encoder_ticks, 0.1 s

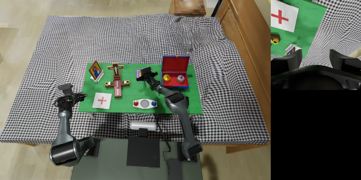R joints 27 142 -92 12 -14 -8, 579 -23 319, 80 33 -50, -38 92 0, 23. L joints 20 68 -42 2 39 -1, 263 397 459, 49 18 -85, -34 94 0, 61. Camera -138 21 1347, 47 1 -88, 5 -100 2
2350,3663,1002,2182,1886,1955,23,2280,2822,1571,2071,2487,2039,61

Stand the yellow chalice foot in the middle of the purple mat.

2350,3663,1002,2182,1886,1955,18,2280,2822,1571,2071,2487,2039,62
